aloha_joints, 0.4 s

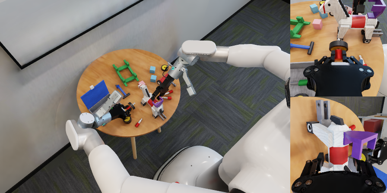R joints 61 27 -73 -66 -43 -54 25, 467 0 91, -2 71 -71, -2 71 71, 54. L joints -59 32 76 -36 -42 -18 -72, 517 147 74, 4 -83 -56, -100 -5 0, 15. Camera 134 358 932, 38 -33 -86, -64 -77 0
[-1.036, 0.567, 1.323, -0.630, -0.734, -0.318, -1.255, 0.21, 1.059, 0.476, -1.266, -1.149, -0.744, -0.939, 0.440, 0.77]

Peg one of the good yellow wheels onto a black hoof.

[-1.036, 0.566, 1.325, -0.630, -0.734, -0.320, -1.258, 0.00, 1.053, 0.447, -1.276, -1.122, -0.770, -0.925, 0.417, 0.78]
